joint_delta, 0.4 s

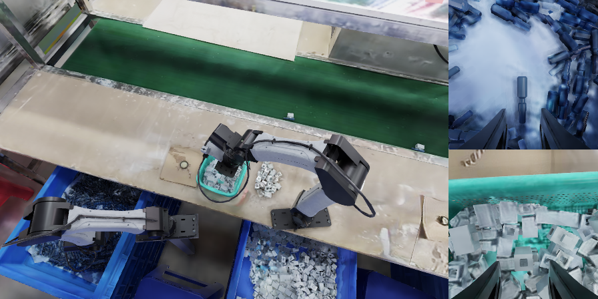R joints 53 85 52 -38 -2 -9, 186 26 66, 16 28 -94, 88 -47 1, 41. L joints 94 141 38 31 24 50, 45 530 -188, 38 30 -87, 65 -76 2, 30. Camera -177 46 889, 46 -3 -89, -7 -100 0

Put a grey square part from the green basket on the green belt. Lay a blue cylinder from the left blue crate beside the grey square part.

R493515485528485467499 L501529515510497508499
